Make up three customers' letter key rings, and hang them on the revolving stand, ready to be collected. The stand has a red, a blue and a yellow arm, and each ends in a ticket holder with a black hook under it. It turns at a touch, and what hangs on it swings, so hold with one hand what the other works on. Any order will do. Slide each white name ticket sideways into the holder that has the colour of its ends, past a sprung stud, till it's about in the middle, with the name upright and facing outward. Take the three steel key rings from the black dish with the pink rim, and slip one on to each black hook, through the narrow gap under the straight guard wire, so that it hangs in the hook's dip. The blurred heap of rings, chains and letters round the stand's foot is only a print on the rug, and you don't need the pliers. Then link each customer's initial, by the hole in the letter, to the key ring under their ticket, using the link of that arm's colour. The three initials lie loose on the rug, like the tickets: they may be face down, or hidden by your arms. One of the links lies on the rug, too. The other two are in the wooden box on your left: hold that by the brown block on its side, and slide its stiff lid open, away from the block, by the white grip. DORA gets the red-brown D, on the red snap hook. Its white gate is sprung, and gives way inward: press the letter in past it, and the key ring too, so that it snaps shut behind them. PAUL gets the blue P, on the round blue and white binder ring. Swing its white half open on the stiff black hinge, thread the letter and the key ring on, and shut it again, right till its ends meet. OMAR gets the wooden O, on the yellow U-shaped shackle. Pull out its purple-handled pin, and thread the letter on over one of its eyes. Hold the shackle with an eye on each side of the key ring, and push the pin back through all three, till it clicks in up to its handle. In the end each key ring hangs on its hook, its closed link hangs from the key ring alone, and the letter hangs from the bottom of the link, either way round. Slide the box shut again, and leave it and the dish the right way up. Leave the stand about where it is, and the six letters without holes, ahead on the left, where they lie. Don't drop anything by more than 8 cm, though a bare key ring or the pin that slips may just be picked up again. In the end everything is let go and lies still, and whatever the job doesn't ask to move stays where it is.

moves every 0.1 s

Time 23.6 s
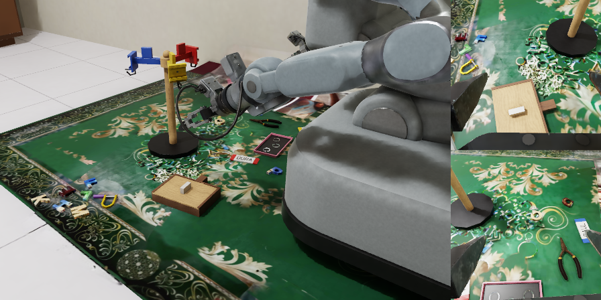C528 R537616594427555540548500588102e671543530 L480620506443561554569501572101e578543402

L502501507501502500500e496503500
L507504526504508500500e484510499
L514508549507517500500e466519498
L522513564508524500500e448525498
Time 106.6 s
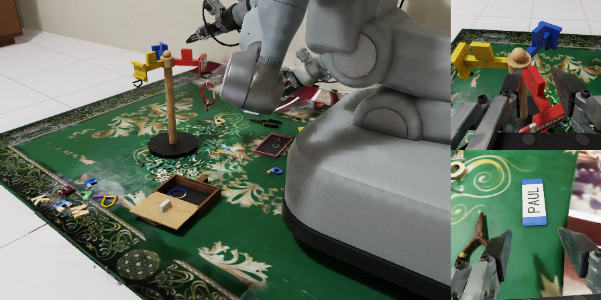C528 R543663640436570531543499590052e641533614 L476582571428548550558500582032e515574447

R500500504
R499500503
R500500502
R500499502
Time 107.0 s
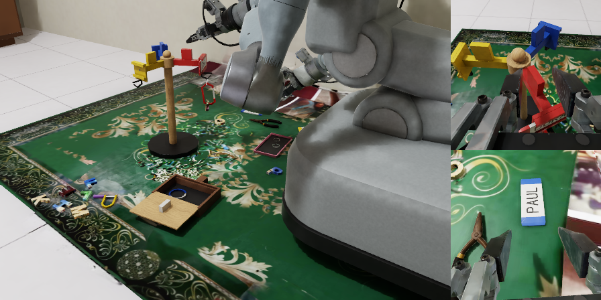C528 R543664641436570531543499590052e640534614 L476582571428548550558500582032e515574447

R500499502
R500499502
R500499502
R500499502
R500499502
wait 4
R493508503 L495510503
R487517506 L490521507500499500500
R483521507500501500500 L487526506
R485521510 L488526506
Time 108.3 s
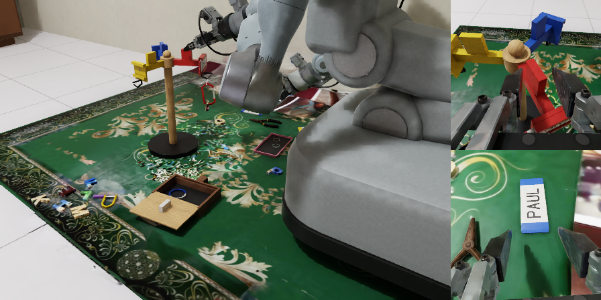C528 R539669642436570532544499590052e637539612 L474589573428548550557500582032e515574448

R489517508 L491516498499506500500
R494514506 L493508490499513500500
R497510504 L491499485500517501500
R497507502 L491496485500518501500
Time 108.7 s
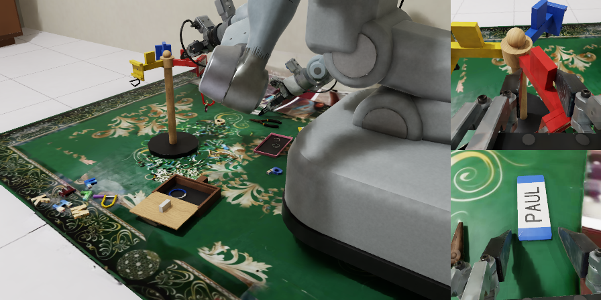C528 R535674645436570532544499590052e632544611 L471594570440549563572500569032e505565433

R498503501500500500460 L489495485500518501500
R499501500500500500460 L488495487501518501500
R501501499500500500460 L486495488501518501500
R501501499500500500466 L485496489500517501500
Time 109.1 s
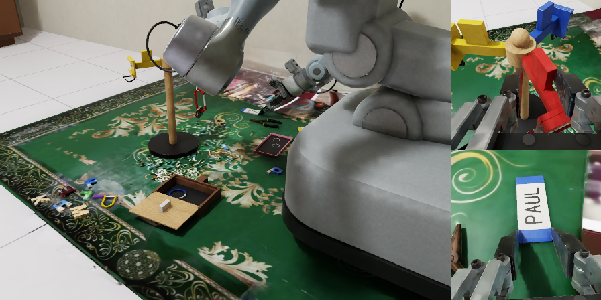C528 R535675645436570532544499590035e631545610 L468594565460549577589499547032e493549418

R501501499500500500466 L483497491499515501500
R501501499500500500466 L484498493500513501500
R501502499 L485498494500510501500
L489500496500505501500
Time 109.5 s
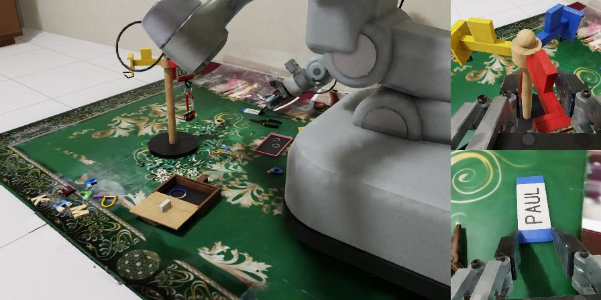C528 R535675645436570533544499590035e631545610 L464593563474549583595500530032e487539412

L490499498500505501500
R501501499 L492499498500507501500
R501501499 L488499496500508501500
R501501499 L489499497500508501500
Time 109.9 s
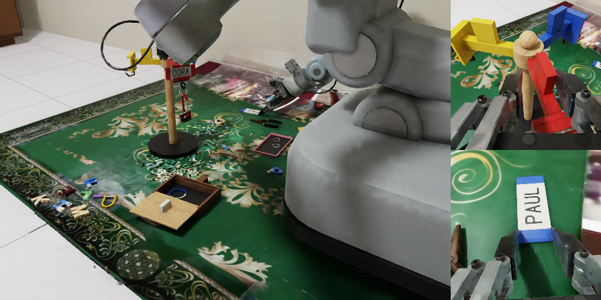C528 R535675645436569533544499590035e631545610 L462593562483548586598500519032e485535411

R501501499 L490500497499505501500
R501501499 L493500498500502501468
R501501499 L498500500500500500468
L498500500500500500479
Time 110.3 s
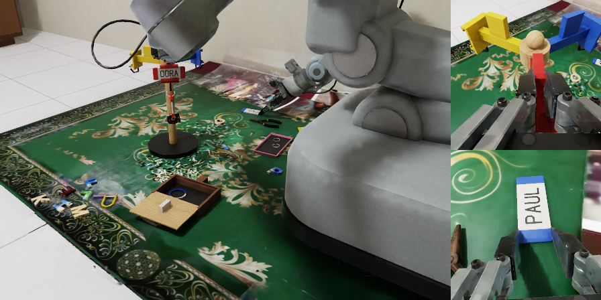C528 R535675645436569533544499590035e631545610 L459593562485548586599500517010e484534411

L501500500500500500491
L501500500500500500491
L501500500500500500491
hold
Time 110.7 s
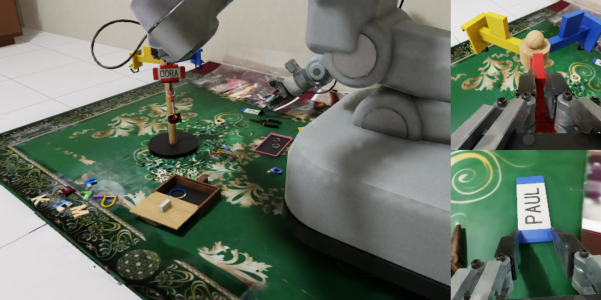C528 R535675645436569533544499590035e631545610 L459593562485548586599500517010e484534411

hold
hold
hold
hold
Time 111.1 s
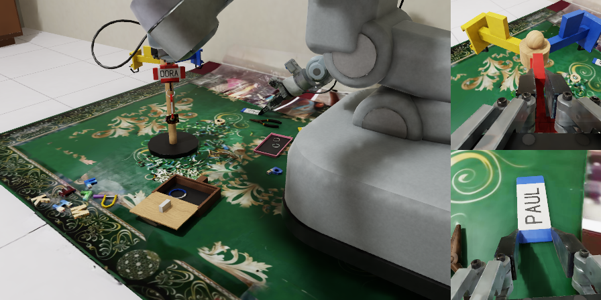C528 R535675645436569533544499590035e632544611 L459593562485548586599500517010e484534411

R503487497
R504474496
R495463488494501505490
R486460478488503510490
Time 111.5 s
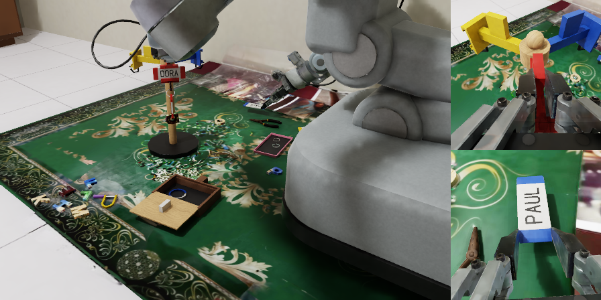C528 R536665642435570529546505589035e637538613 L459593562485548586599500517010e484534411

R482460473486504513490
R481461471486504514490
R481463469485504513490
R481464470485504513490
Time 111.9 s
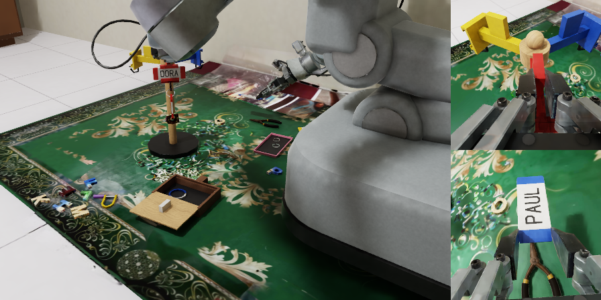C528 R530651630425563519548532582035e643532614 L459593562485548586599500517010e484534411

R480465470486504514490
R481466469486504513490
R482467468485504513490
R481466469486505513490
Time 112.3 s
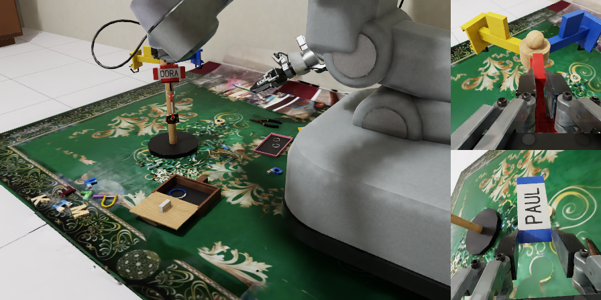C528 R523639617416552512545557569035e646530613 L459593562485548586599500517010e484534411

R481468468486505513490
R481468466485504513490
R481469467485504513490
R481469468486505513490
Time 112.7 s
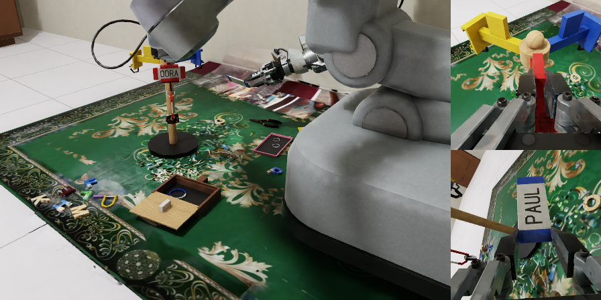C528 R517628605409541508538575554035e647532611 L459593562485548586599500517010e484534411

R481469467486505513490
R481469467485504513490
R481469468485505513490
R482470468485505513490
